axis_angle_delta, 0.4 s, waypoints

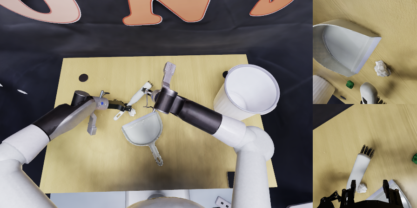R 537 19 194, 50 20 -84, -28 -88 -38, 56. L 499 143 119, 18 -63 -76, 63 66 -40, 19. Camera 187 4 982, 35 -1 -94, -3 -100 0

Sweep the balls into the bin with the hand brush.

right position: 0.0 0.0 -0.1; rotation: 0.71 -0.29 0.64 0.1; gripper: 5.7
left position: -1.5 7.1 -1.2; rotation: 0.17 0.95 -0.26 10.2; gripper: 0.0
